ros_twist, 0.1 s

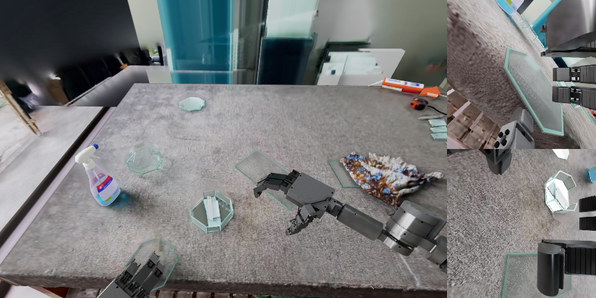R 408 -173 130, -8 37 -93, -94 -34 -5, 122, tips -60 -28 152, -100 -166 147, -76 -187 143, -6 -90 65. L 258 231 6, 59 -16 -79, 73 -31 61, 46, tips -59 82 129, -64 133 124, -41 159 128, -11 105 32. Base. Camera 58 1 730, 72 0 -69, 0 -100 -1

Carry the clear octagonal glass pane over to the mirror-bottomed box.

right_twist: {linear: {x: 0.000, y: 0.000, z: 0.000}, angular: {x: 0.00, y: 0.00, z: 0.00}}
right_gripper: {position: 0.124}
right_thumb: {thumb_x: 0.000, thumb_y: 0.000, thumb_z: 0.000}
right_index: {index_x: 0.000, index_y: 0.000, index_z: 0.000}
right_middle: {middle_x: 0.000, middle_y: 0.000, middle_z: 0.000}
right_ring: {ring_x: 0.000, ring_y: 0.000, ring_z: 0.000}
left_twist: {linear: {x: 0.006, y: 0.009, z: 0.009}, angular: {x: 0.00, y: 0.03, z: 0.33}}
left_gripper: {position: 0.049}
left_thumb: {thumb_x: 0.000, thumb_y: 0.000, thumb_z: 0.000}
left_index: {index_x: 0.000, index_y: 0.000, index_z: 0.000}
left_middle: {middle_x: 0.000, middle_y: 0.000, middle_z: 0.000}
left_ring: {ring_x: 0.000, ring_y: 0.000, ring_z: 0.000}
cmd_vel: {linear: {x: 0.000, y: 0.000}, angular: {z: 0.00}}
